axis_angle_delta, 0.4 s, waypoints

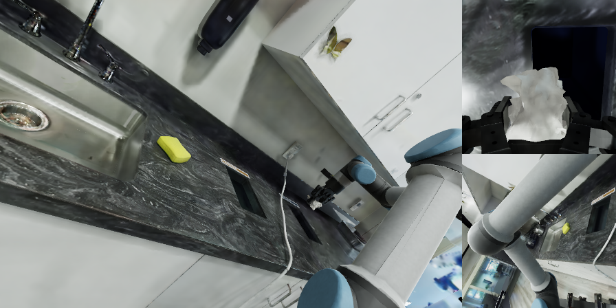R 472 -545 250, 0 -1 -100, -31 -95 1, 48. Camera 181 514 441, 61 -74 -28, -43 -61 66

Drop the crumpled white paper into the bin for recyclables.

position: -3.6 -4.7 -0.5; rotation: 0.18 0.26 0.95 1.6; gripper: 0.8
